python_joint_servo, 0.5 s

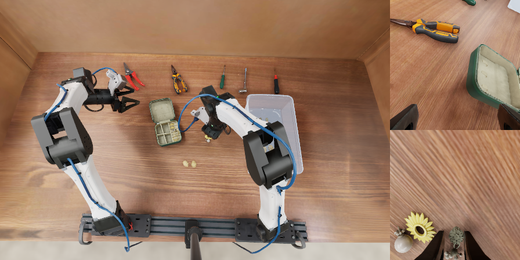R joints 27 123 88 -54 0 -27, 359 -72 14, 0 0 -100, 80 -60 0, 18. L joints 18 131 99 -53 60 71, 470 255 95, 33 -81 -48, -86 -47 20, 68. Camera 31 -4 857, 37 1 -93, 3 -100 0
right.servo_j([0.465, 2.148, 1.532, -0.940, 0.008, -0.472])
right.gripper.move(0.018)
left.servo_j([0.320, 2.289, 1.729, -0.918, 1.050, 1.231])
left.gripper.move(0.068)

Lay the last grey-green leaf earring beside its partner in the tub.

right.servo_j([0.457, 2.150, 1.531, -0.932, 0.007, -0.453])
right.gripper.move(0.008)
left.gripper.move(0.069)
